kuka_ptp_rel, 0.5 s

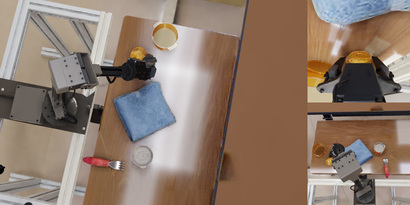R joints 29 16 38 45 42 58, 198 198 18, -19 42 -89, -91 -42 -1, 50. Camera 291 -103 1170, -2 15 -99, 99 16 0

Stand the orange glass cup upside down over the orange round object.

PTP_REL {A1 -11.61, A2 -0.16, A3 -2.32, A4 5.36, A5 16.82, A6 -14.58}
GRIP(51.0)
